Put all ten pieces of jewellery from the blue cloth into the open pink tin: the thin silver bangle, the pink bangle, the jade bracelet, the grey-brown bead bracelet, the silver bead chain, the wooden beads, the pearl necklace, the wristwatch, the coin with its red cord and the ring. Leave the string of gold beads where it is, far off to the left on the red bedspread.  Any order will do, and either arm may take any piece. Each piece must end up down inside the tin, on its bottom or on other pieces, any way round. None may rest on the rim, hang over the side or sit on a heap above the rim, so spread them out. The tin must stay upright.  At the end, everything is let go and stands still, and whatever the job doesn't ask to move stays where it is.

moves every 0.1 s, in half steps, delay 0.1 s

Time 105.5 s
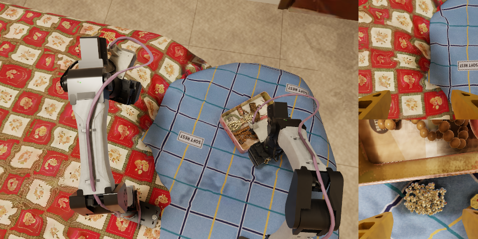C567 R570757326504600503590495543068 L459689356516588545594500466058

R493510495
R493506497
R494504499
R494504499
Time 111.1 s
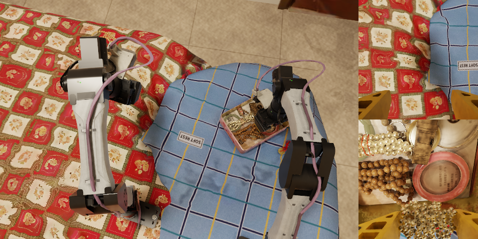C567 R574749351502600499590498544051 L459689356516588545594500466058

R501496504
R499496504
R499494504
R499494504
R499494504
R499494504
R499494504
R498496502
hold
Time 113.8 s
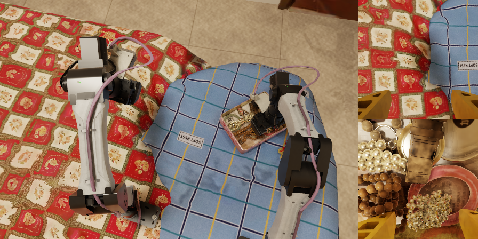C567 R575759352502600502590498544062 L459689356516588545594500466058

R498496490
R498480490
R503450485501518496500
R507420484507536493500
R522402475516560487495
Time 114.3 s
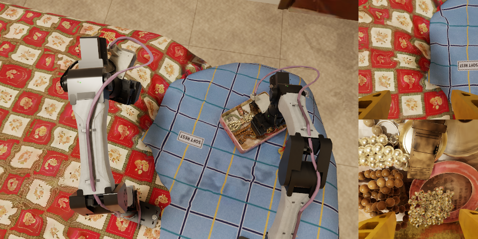C567 R574758351501600500591499542062 L459689356516588545594500466058

R536388466525578483495
R553408449529590480494
R567442438529596482494
R573484436531598483494
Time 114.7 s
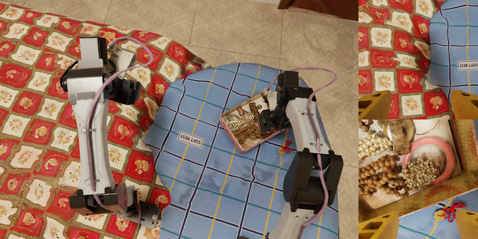C567 R578744346507599508599492510055 L459689356516588545594500466058

R574508442535598483494
R564528463540592484494
R556538483544586485500
R542542504542568485500
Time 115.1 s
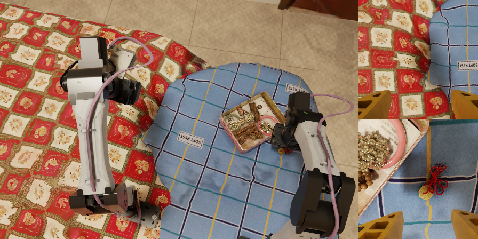C567 R587750332518598512591488461046 L459689356516588545594500466058

R533540514536552487500
R527524523530534488500
R524516526524522489500
R520506518518516490500
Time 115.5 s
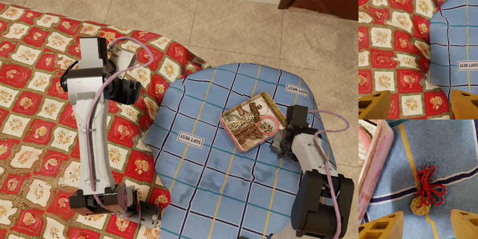C567 R589757332522596517583491445046 L459689356516588545594500466058

R518504509510512490500
R516504501506510491500
R514504499504508491500
R513504495502508491500
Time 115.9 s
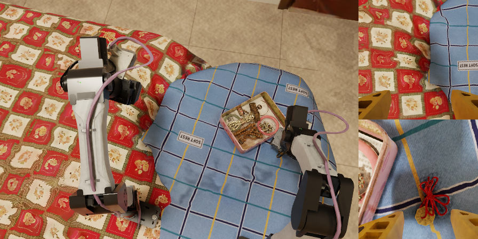C567 R589757335524595522581493442046 L459689356516588545594500466058

R513504493502508491500
R513504493501508494500
R513504493501508494500
R511504494501508494500
R511504494501508494500
R511504494501506494500
R511504494501506494500
R511504494501506494500
R511504494501506494500
R511504494501506494500
R511504494500506492500
R511504494501506494500
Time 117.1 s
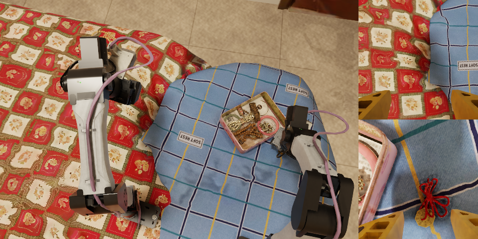C567 R590758335524594522581493441046 L459689356516588545594500466058

R509502496501506494500
R506500499
R506500499
R504500497
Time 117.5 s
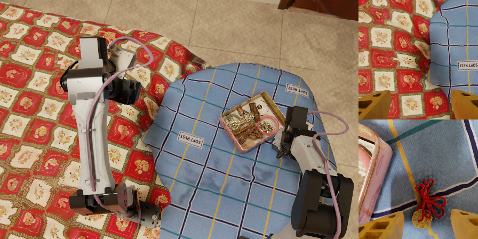C567 R591758334526594522580492440046 L459689356516588545594500466058

R504500497
R504500497
R504500497
R504500497
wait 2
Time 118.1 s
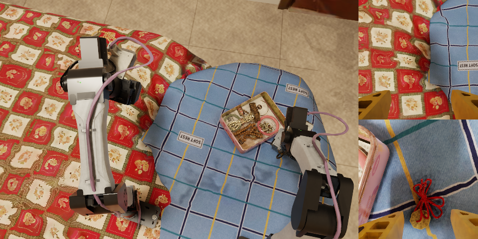C567 R591758334527594521579491440046 L459689356516588545594500466058

hold
hold
hold
hold
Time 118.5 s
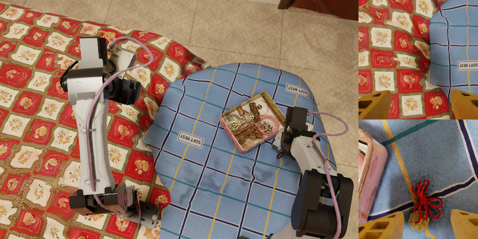C567 R591758334528594521579490439046 L459689356516588545594500466058

R504506499500502502500
R510514498500506502500
R508524498
R506532499
R504538499
R502538500
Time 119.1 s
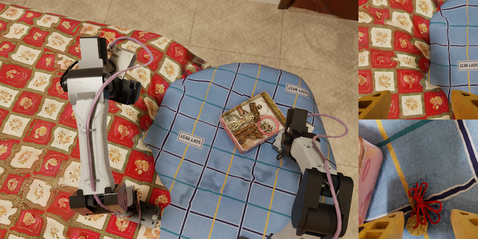C567 R592761334528594521577491437046 L459689356516588545594500466058

R502532502
R503526504
R503518504500500500495
R502518500498500500495
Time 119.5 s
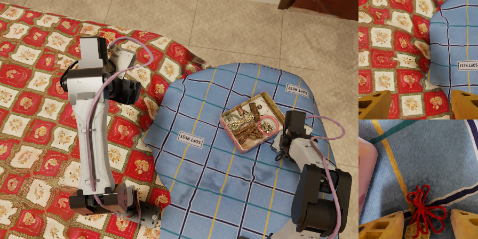C567 R592764334529593522577491437044 L459689356516588545594500466058

R499518496496500503494
R499518494496500503494
R496518493496500503494
R496518493496500503494
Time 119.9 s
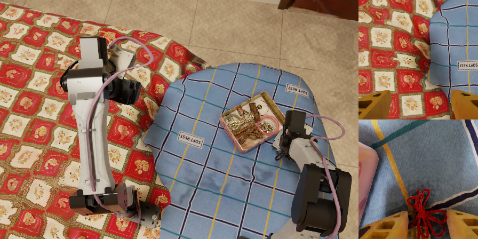C567 R593764335530593523577491437036 L459689356516588545594500466058

R496518493495500505494
R494518493495500505494
R494518493495500505494
R494518493495500505495
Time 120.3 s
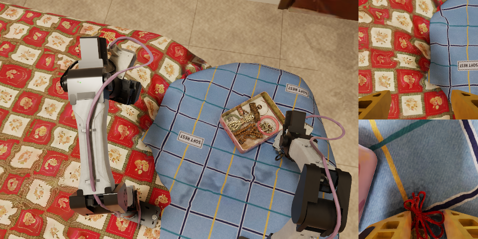C567 R593764335530592523577490437031 L459689356516588545594500466058

R493518493495500505495
R493490493495500505507
R494460493495500505500
R491424498495500505500
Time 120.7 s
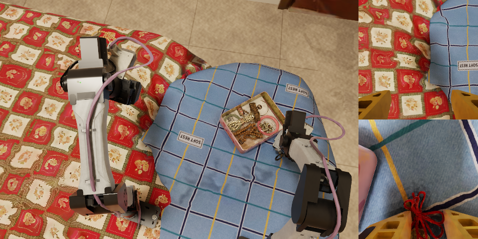C567 R593764334530593522577490436031 L459689356516588545594500466058

R489390508499502504500
R479364545503506504500
R466360566501510504500
R446402586496512503500
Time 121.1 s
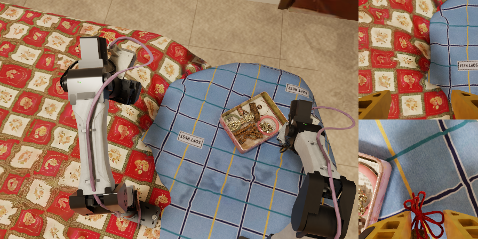C567 R592744341530592524575493434031 L459689356516588545594500466058

R436456588489514504500
R439518573480514504500
R449542561480516504500
R464548544486514501500
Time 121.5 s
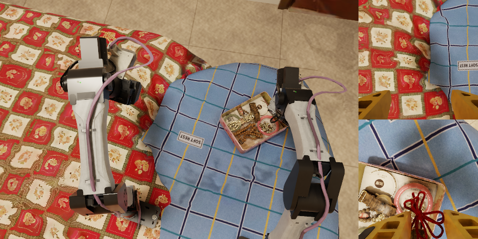C567 R582740359530593521572493431031 L459689356516588545594500466058

R475544536494512499500
R486540519496508499500
R494538511
R498522511
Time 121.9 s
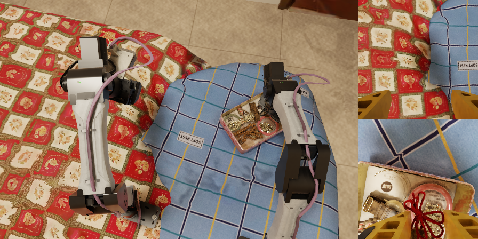C567 R579747362530594517569490428031 L459689356516588545594500466058

R498512511
R497510507
R496510503
R496508503
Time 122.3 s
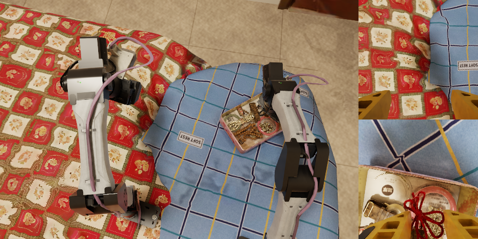C567 R580748363531594517568491427031 L459689356516588545594500466058

R496504503
hold
hold
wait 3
R498498502
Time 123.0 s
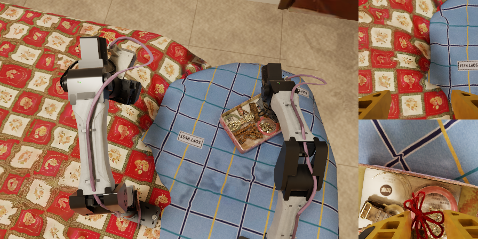C567 R579749363531594516568490427031 L459689356516588545594500466058

R500496502
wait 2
R500510502
R501522504
R501530506
R501536504
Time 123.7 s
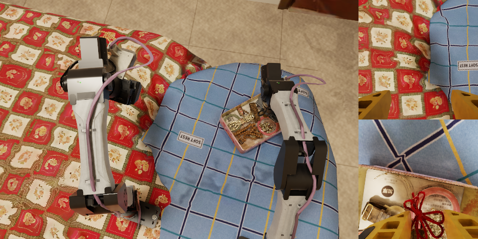C567 R579750364531594517568490427031 L459689356516588545594500466058

R500538500
R499540496
R501540494
R500538492
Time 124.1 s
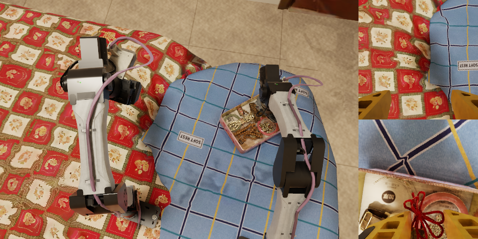C567 R579754365531593518568491427031 L459689356516588545594500466058

R500532492
R500526492
R500520492498498500514
R500518490498498500511
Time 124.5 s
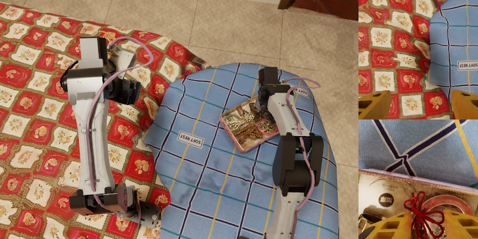C567 R579757366531593518568491427036 L459689356516588545594500466058

R500516488496500501506
R500514488
R500512490
R500512490
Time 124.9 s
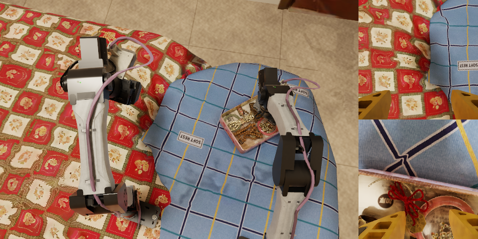C567 R579758366531593518568491427043 L459689356516588545594500466058

R500496490
R500482490
R500452490498498500500
R501422494
R497384495506498499540
